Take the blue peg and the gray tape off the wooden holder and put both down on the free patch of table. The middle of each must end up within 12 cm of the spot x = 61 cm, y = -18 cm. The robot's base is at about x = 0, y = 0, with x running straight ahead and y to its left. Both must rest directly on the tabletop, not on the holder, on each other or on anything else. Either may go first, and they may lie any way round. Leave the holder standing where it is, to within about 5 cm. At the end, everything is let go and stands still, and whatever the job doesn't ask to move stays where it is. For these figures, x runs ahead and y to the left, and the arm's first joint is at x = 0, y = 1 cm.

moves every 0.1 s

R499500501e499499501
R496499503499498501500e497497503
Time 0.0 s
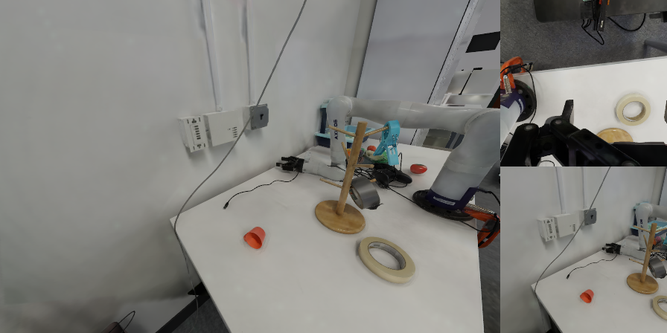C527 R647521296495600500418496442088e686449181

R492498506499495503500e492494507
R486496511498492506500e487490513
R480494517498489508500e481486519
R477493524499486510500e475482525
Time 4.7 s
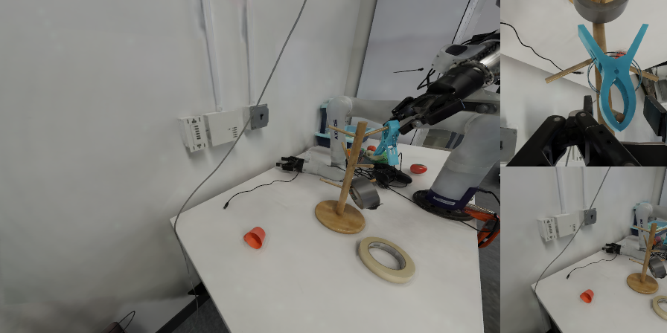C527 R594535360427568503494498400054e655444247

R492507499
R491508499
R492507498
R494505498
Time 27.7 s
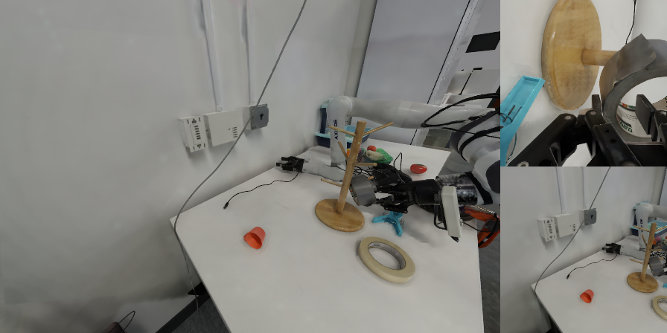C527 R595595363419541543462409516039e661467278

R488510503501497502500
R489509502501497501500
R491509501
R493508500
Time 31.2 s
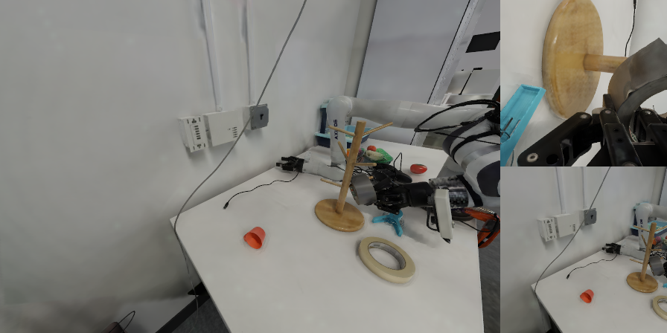C527 R592597363418540541463408515017e659469280

R502496501
R504492501
R507487499
R510485496500501500490
R517483496499505500490
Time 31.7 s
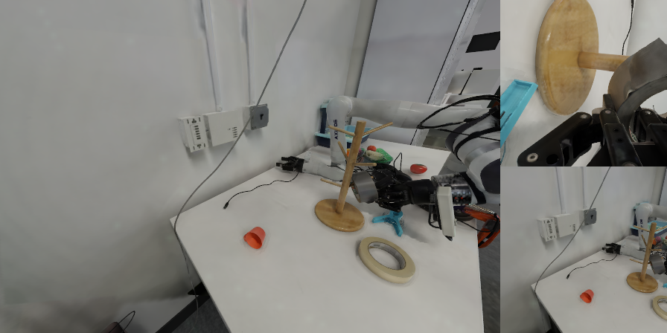C527 R593595363418540542463408514017e660467278

R523481496499508501490
R532479497499512501490
R538477496499514500490
R536480496500513500490
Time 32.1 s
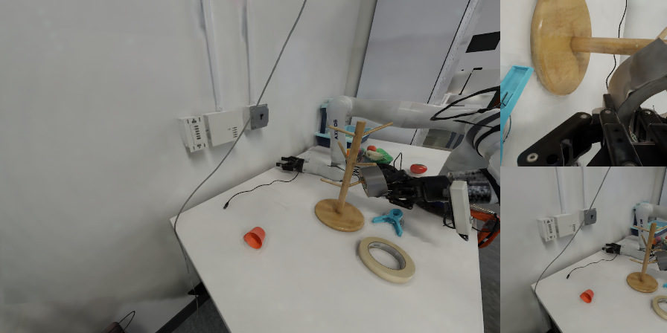C527 R599590363423539549466408519017e661462274

R530483495501510499490
R523487496501507499490
R517491497501505499490
R514493499501504499490
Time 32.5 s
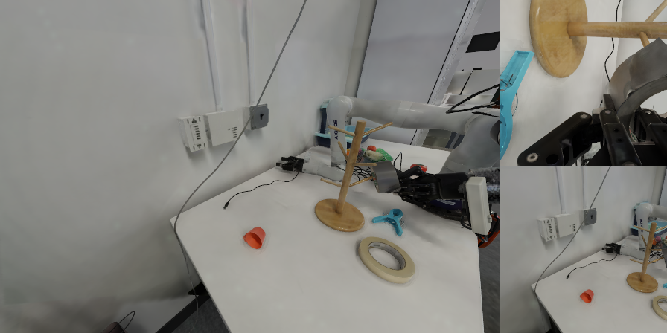C527 R607585362428540557468408523017e662457268

R513494500501504499490
R513495501501504499490
R513495501501504499490
R512495501501503499490
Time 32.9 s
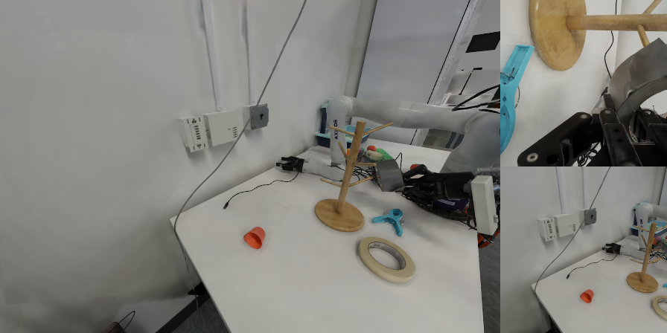C527 R609584362430540560468408524017e662455267

R509496501
R507497502
R505498502
R505499502
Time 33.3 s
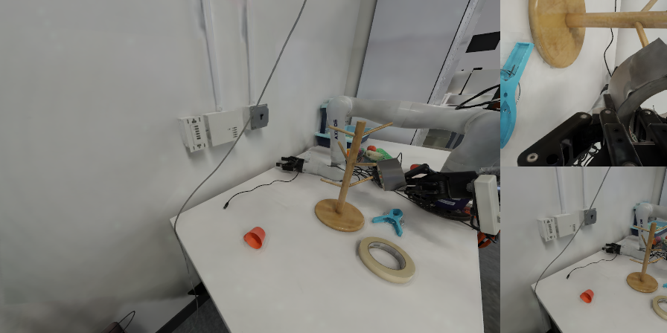C527 R611583361431540560468408524017e662455266

R504499502
R504499503
R504499502
R502499502
hold
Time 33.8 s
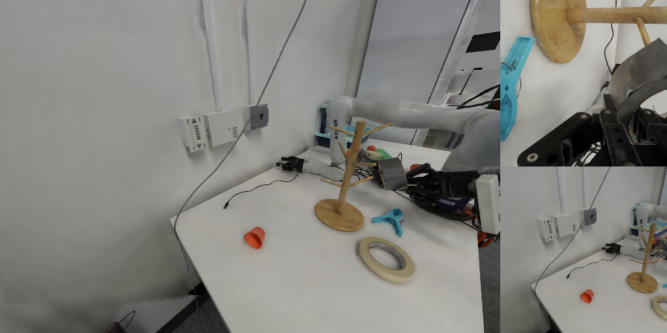C527 R612583362432540561468408524017e662455265

hold
R498500500
R498500500
hold
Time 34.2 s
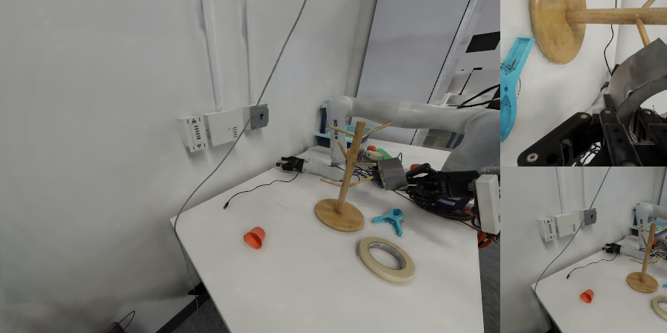C527 R612583362431540561468408524017e662455265

hold
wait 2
R511504497498498495490
R522507493497497489490
R529507490495494481490
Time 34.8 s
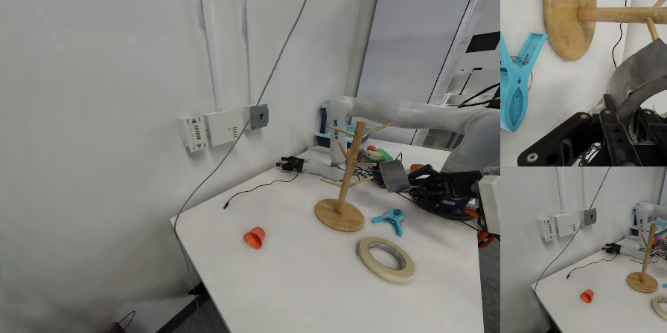C527 R615585360434546559461411525017e663454264

R532505488494493477490
R527503489494492475490
R521501490494491474490
R512502492493491473490
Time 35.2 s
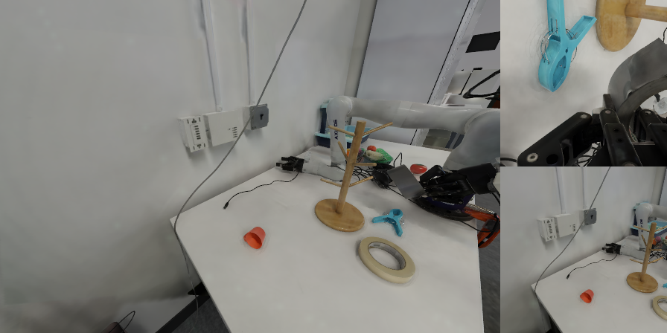C527 R625587357444566551436427525017e661451260

R506504495493491473490
R500506501493491473490
R497509505494491474490
R494512511495492476490
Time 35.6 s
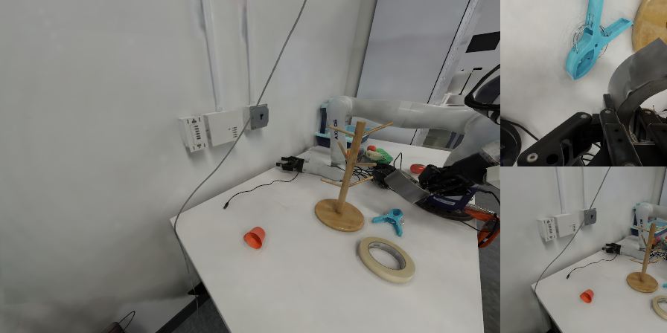C527 R628587356462583542415451520017e655450258

R493515515495493478490
R492520520495494481490
R493524523496495482490
R494530530496495480490
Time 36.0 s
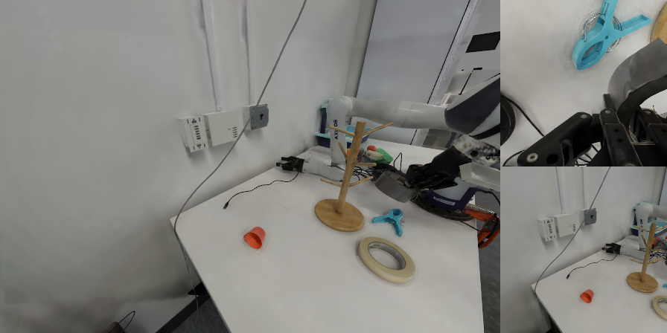C527 R625589361477590537406470514017e648453261

R494534537496494477490
R492540548496493476490
R489544556495493477490
R493548552496495482490
